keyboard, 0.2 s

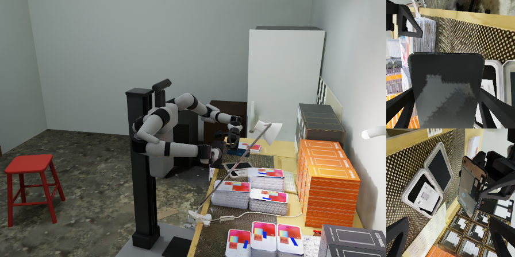R 148 719 1564, 40 49 77, 13 -87 48, 88. L 209 740 1689, -18 53 -83, 0 84 54, 70. Base. Camera 863, 0 34 94, 100 0 0

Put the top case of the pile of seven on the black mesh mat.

R> a10 f5 s22 k7 e1 j2 z2 L> d8 f10 s3 i8 q3 l1 x11
